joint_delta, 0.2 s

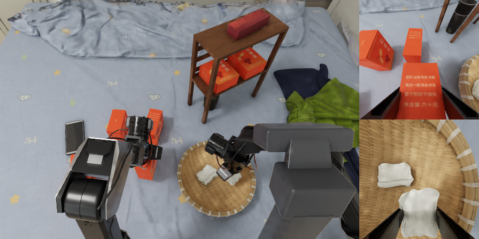R joints 54 132 -101 49 -19 17, 273 -18 74, 2 -6 -100, 58 -81 6, 43. L joints -9 89 -42 -3 1 4, 342 271 138, 44 -12 -89, -20 -98 3, 49. Camera 0 194 876, 53 -4 -85, -4 -100 2

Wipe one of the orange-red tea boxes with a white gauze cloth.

R504447556434485531457 L501445488517427491457
